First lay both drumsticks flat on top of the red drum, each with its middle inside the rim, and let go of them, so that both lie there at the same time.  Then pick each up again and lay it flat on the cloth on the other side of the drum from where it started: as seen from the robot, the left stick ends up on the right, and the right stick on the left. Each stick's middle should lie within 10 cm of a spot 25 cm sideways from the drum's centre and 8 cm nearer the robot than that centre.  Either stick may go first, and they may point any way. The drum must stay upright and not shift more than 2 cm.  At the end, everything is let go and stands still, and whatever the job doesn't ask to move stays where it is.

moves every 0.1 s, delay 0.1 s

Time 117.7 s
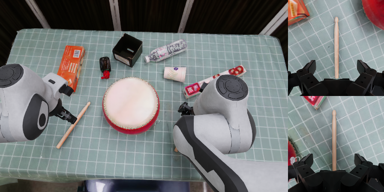C570 R551683291500600501587500451085e559550197 L426684296500600499587500451085e433550203

L502497498
L501499499
L501500499
hold
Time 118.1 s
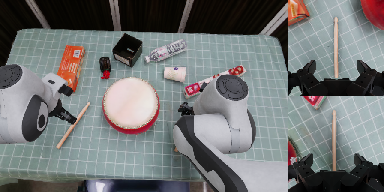C570 R551683291500600501587500451085e559550197 L427683295500600500587500451085e433550201

hold
hold
hold
hold
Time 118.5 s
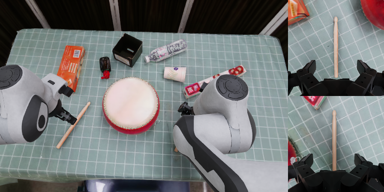C570 R551683291500600501587500451085e559550197 L427683295500600500587500451085e433550201

hold
hold
hold
hold
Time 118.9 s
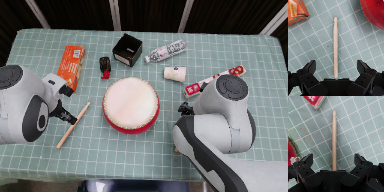C570 R551683291500600501587500451085e559550197 L427683295500600500587500451085e433550201

hold
hold
hold
hold
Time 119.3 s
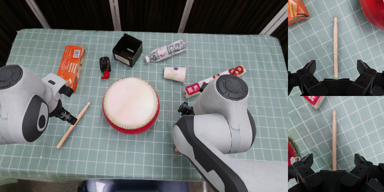C570 R551683291500600501587500451085e559550197 L427683295500600500587500451085e433550201

done
